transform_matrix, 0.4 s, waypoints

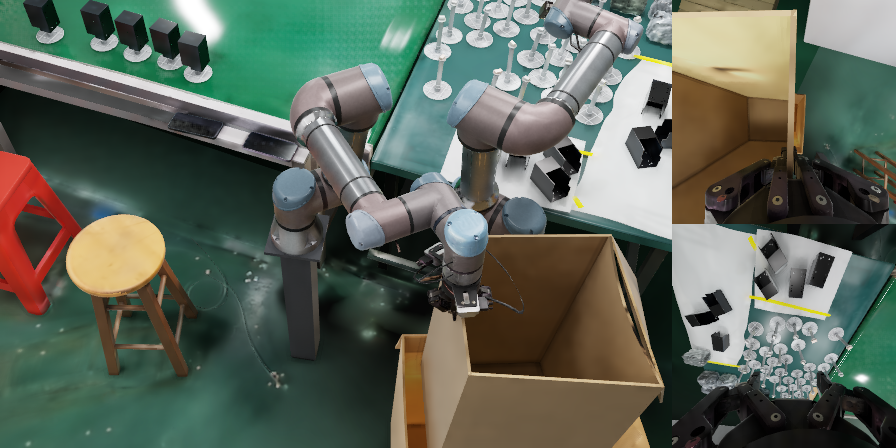R 540 -362 429, 49 -1 -87, 1 100 -1, 88. L -407 -141 378, 4 -7 -100, -20 98 -8, 10. Camera -1241 -22 1756, 59 10 -80, 17 -99 0
right matrix: -0.873 0.005 0.487 0.540 0.000 1.000 -0.010 -0.362 -0.487 -0.008 -0.873 0.429; gripper: 0.088
left matrix: -0.980 -0.198 0.035 -0.407 -0.200 0.977 -0.075 -0.141 -0.019 -0.080 -0.997 0.378; gripper: 0.010

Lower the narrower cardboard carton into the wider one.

right matrix: -0.874 0.006 0.486 0.541 0.001 1.000 -0.009 -0.362 -0.486 -0.007 -0.874 0.429
left matrix: -0.979 -0.198 0.035 -0.406 -0.201 0.977 -0.075 -0.140 -0.019 -0.080 -0.997 0.207; gripper: 0.000
